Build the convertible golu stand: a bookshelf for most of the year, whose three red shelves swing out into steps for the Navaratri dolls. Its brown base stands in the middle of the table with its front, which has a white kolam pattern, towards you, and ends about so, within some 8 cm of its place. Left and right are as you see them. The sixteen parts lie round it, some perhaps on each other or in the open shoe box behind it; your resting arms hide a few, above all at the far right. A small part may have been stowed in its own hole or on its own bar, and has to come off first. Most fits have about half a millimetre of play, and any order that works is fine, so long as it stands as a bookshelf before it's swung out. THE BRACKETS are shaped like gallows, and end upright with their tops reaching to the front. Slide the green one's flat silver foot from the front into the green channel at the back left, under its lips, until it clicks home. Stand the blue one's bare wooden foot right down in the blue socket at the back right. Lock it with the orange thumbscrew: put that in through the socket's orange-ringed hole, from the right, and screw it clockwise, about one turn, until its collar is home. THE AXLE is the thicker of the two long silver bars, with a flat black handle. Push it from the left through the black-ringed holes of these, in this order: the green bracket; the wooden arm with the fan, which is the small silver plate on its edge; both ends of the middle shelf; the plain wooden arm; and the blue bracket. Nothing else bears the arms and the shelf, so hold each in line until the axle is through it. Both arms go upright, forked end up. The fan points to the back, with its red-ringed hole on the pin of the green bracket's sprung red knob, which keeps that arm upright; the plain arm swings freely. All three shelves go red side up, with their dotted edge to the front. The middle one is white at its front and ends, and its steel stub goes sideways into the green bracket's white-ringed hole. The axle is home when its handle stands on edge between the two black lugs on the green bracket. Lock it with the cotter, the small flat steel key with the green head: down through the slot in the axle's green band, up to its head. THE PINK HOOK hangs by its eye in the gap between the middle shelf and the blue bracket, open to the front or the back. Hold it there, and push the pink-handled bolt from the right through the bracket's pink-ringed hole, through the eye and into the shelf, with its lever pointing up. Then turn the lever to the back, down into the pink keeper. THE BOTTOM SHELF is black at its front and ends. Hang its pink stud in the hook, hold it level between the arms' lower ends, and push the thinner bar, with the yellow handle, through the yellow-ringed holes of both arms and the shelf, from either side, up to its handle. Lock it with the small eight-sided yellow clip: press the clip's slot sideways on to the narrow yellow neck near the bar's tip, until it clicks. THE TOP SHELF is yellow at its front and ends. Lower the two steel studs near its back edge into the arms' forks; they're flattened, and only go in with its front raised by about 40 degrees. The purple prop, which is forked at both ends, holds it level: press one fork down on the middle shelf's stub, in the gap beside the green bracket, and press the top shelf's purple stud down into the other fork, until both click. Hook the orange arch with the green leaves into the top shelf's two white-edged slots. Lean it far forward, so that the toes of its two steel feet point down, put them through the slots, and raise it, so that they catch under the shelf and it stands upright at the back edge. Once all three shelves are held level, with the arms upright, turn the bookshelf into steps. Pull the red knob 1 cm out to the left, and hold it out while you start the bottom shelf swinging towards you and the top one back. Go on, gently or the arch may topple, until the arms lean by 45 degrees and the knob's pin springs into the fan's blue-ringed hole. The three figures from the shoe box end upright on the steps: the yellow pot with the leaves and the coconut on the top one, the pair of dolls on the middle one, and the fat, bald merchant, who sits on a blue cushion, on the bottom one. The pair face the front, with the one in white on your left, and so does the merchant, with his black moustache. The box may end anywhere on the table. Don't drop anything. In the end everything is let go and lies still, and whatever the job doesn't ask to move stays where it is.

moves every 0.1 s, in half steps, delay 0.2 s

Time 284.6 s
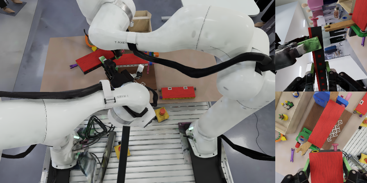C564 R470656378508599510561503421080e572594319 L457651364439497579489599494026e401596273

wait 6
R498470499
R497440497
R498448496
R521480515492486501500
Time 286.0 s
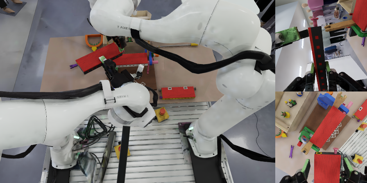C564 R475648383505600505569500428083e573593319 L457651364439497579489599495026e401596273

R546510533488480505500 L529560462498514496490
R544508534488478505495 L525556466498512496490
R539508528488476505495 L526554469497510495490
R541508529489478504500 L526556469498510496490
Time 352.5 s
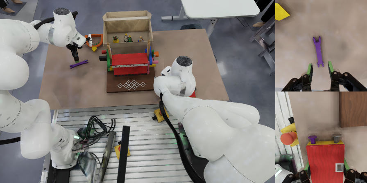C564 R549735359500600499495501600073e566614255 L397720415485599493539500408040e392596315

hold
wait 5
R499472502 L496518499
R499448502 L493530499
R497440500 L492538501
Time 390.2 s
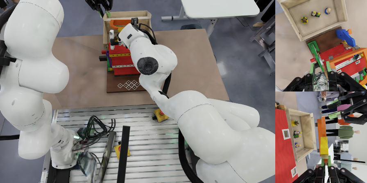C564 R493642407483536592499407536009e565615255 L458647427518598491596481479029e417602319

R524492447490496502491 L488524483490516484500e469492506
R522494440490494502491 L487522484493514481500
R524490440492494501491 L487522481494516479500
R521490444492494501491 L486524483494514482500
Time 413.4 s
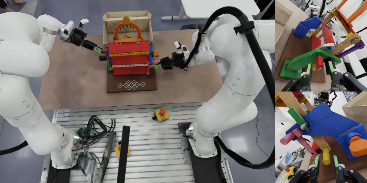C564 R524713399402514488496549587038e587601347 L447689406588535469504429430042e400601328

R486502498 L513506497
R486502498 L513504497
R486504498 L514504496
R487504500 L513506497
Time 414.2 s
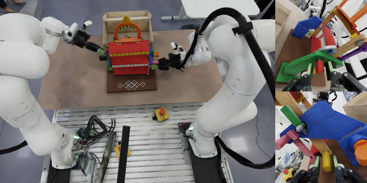C564 R519714399402514488497549587030e586601347 L451691405588535469504429430035e400601327

R500500500500500500481 L501500498501500498478
R500500500500500500481 L501500498501502498480
R500500500500500500481 L501500498501502498480
L501500498500500500480
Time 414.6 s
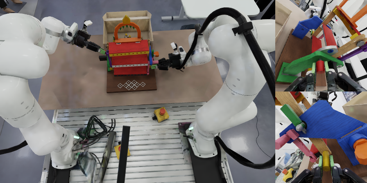C564 R519714399402514489497549587020e586601347 L451691405588536470504429430021e400601327

hold
hold
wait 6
L494500498
L488500498
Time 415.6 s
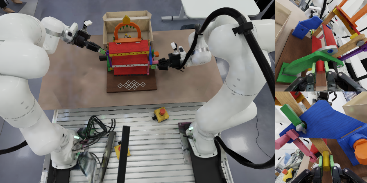C564 R519714399402514489497549587020e586601347 L451691405588535470504429430021e400601327

L488500498
L484500497
L481500497499502502490
L483500499
L488500498
L493500499
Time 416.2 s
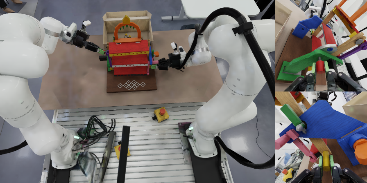C564 R519714399402514489497549587020e586601347 L449691405588536470504429430021e400601327

L493500499
L493500499
L493500499
L493500499
L493500499
L493500499
R501500496 L493500499
R502500488 L493500499
R502500486 L491500498
R502498486 L491500498
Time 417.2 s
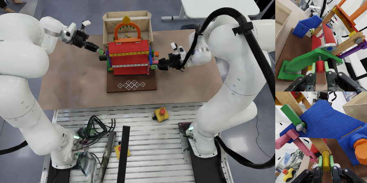C564 R519714398402514489497549587020e586601346 L449691405588536469504429430021e400601327

R502498486 L491500498
R502498486 L493500499
R500498484 L493500499
R500498484 L493500499
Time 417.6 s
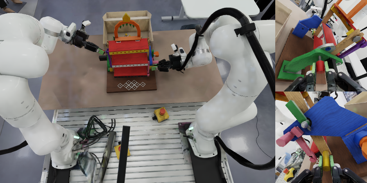C564 R520714395402514489497549587020e586600345 L449691405588536469504429430021e400601327

R500498484 L493500499
R501500493 L493500499
L493500499
L493500499
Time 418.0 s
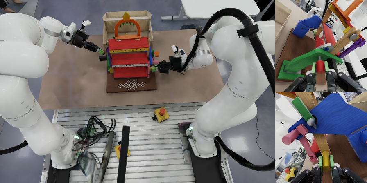C564 R520713393402514489497549587020e587599343 L449691405588536469504429430021e400601327

L493500499
L493500499
L493500499
L493500499
L493500499
L493500499
L493500499
L493500499
L496500499
L500500500
L500500500500500500514
L497500500500500500514
L496500499500500500514
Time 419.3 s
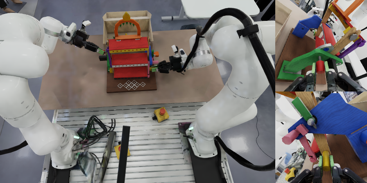C564 R520713393402514489497549587020e587599343 L449691405588536469504429430021e400601327

L495502503500500500507
L496502505
L496502505
L496502505
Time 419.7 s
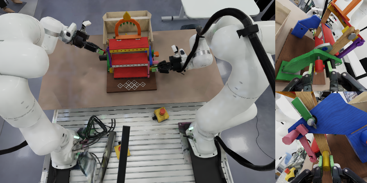C564 R520713393402514489497549587020e587599343 L449691404588535469504428430035e400601327

hold
hold
hold
hold
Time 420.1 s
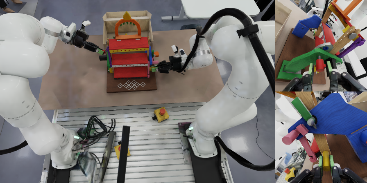C564 R520713393402514489497549587020e587599343 L449691405588535469504429430034e400601327

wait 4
R501500496 L496498502
R501500493 L491496505
R502498488 L486494504
R502498486 L486494504
R502496486 L487496503
R500498487 L489496504
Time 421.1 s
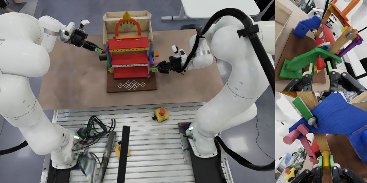C564 R520713392402514489497549587020e587599343 L447690406588535469504429430034e400601328

R500498487 L487496503
R500496487 L487496503
R502496486 L487496503
R500496484 L487496503
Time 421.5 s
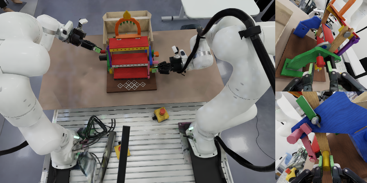C564 R520713391402514489497549587020e587598341 L444689407588535469504429430034e400602328

R500496484 L486496504
R502496486 L487496503
R502496486 L487496503
R502496486 L490496502
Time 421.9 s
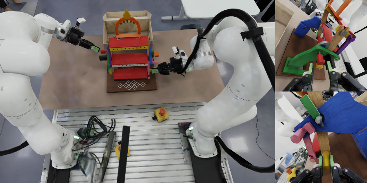C564 R520712389402514489497549587020e588597340 L442688408588535469504429430034e400602329

R500496484 L486494504
R500496484 L486494504
R500496484 L486496504
R502496486 L489498501
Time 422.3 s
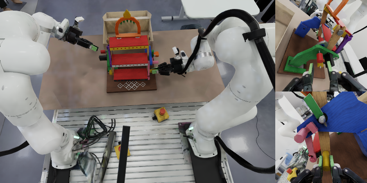C564 R520711388402514489497549587020e588597338 L440687409588535469504429430034e399602330

R501494483 L494498501
R501492480
R502490478
R503492481
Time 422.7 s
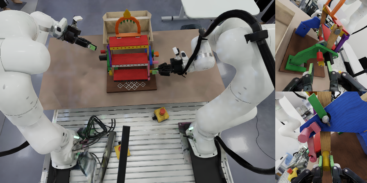C564 R520710386402514489498549587020e588596337 L438687409588535469504429430034e399602330

R501492483
R500492482
R501490480
R501492483
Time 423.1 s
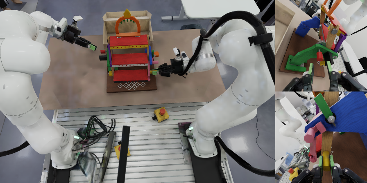C564 R520709384402514489498549587020e589595334 L438687409588535469504429430034e399602330

R502494486
R502494486
R501492483
R501492483
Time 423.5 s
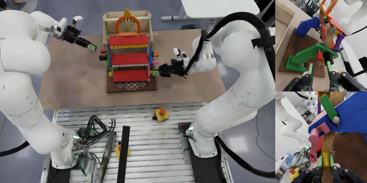C564 R520708383402514489498549587020e590594331 L438687409588535469504429430034e399602330

R500492484
R502494486
R502494486
R502494486
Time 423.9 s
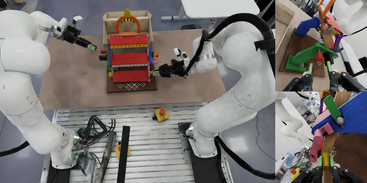C564 R521706382402514489498549587020e590593329 L438687409588535469504429430034e399602330

R502494486
R502494486
R500496487
R501498490
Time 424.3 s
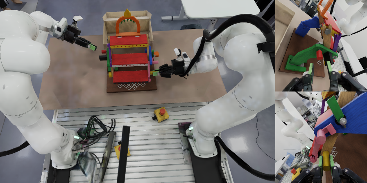C564 R521705381402514489498549587020e591593328 L438687409588535469504429430034e399602330

R501498490
R501498490
R501498490
R501498490
R501498490
R501498490
R499500494500500500490
R500500500
R500500500500500500514
R500500497500500500512
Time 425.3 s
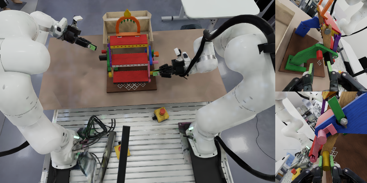C564 R521705381402514490498549587020e591593327 L438687409588535469504429430034e399602330

R500498497499500502512
R498496499499500502505
R499494502
R500494503
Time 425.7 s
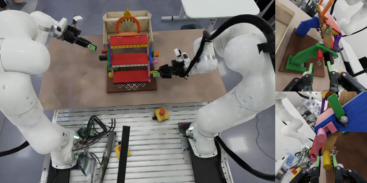C564 R521706380402515490498549587032e591593327 L438687409588535469504429430034e399602330

R499496502
R500496500
hold
hold
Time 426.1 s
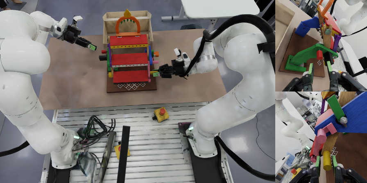C564 R521705380402514490498550587032e591593327 L438687409588535469504429430034e399602330

hold
R523498501 L511502527511508509500
R543494505 L522504555519518518500
R539492504 L521504546513514516500
R534492503 L518508544511514515500
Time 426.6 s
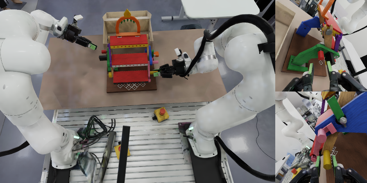C564 R523705381402514490498550587032e591593327 L439687412586540468504433426034e400603331

R536496501 L511506549518516513500
R536496504 L514500546513514513500
R517496501 L521506546511514515500
R495500496 L513508553517516514500
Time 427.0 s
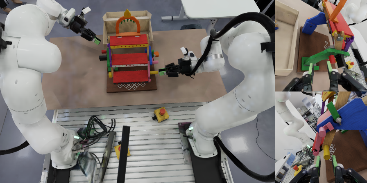C564 R531704382401514490498550587032e594592326 L443687422577553464503442419034e406608337

R496500499 L513498544513514513500e507522526
L521504544511516515500e508528530
L513508553518518515500
L514502546513514513500
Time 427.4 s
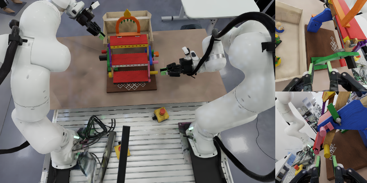C564 R532704381402514490498550587032e594592326 L447688431567564463499450413034e411613342

L522508542510514513500
L513508553516516516500
L514500546514512514500
L521504544511514515500
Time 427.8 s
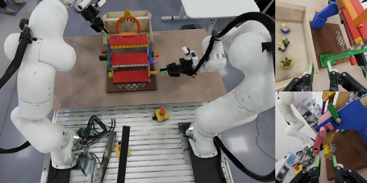C564 R532704381402514490498550587032e594592326 L450689441557574464494460408034e413619348

L513510553516518516500
L514504546513514513500
L524512533511514515500
L521520541518518515500
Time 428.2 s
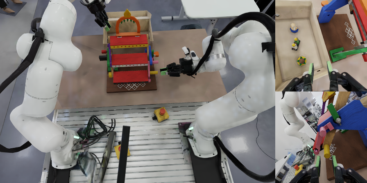C564 R532704381402514490498550587032e594592326 L454690451544584469488471405034e416627354

L538534545523522522500
L550548534520522522500
L545552524520522522500
L545548522522522521500
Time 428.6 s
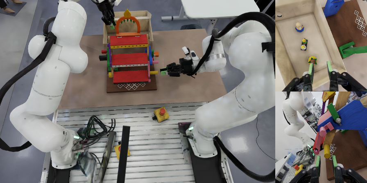C564 R532704381402514490498550587032e594592326 L461694459530592476478482404034e419636358

L527532512513512513500e517512498
L522532511511510512500e513510497
L517528514511512512500
L529534512513514513500
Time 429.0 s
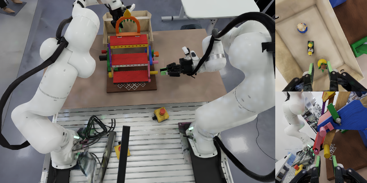C564 R532704381402514490498550587032e594592326 L469702463515598486468491406034e426642358

L522528505506508508500
L508520506505506507500
L504514508505506507500
L516520506506506508500
